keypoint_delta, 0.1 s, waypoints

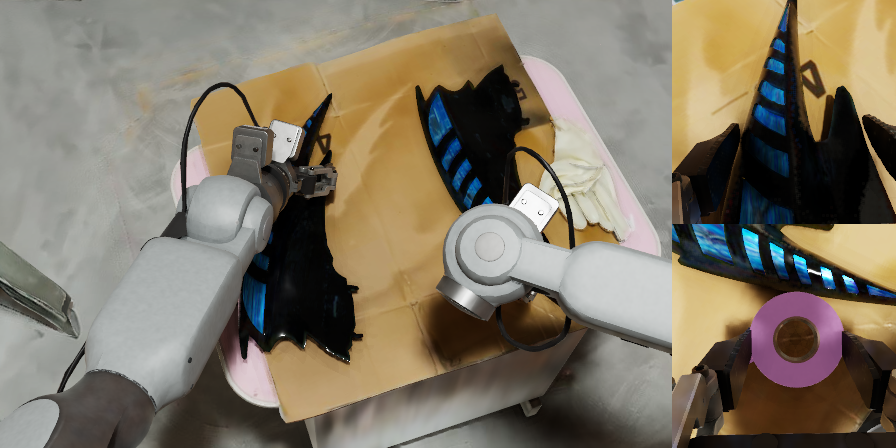R 211 977 443, 22 93 31, 81 0 -58, 57. L -45 1000 626, 25 71 66, 96 -7 -28, 77. Camera 1039, 0 88 47, 100 0 0

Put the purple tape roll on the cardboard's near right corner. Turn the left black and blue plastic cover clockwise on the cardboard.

R500492499513500491484500513 L499495501484502504516497497
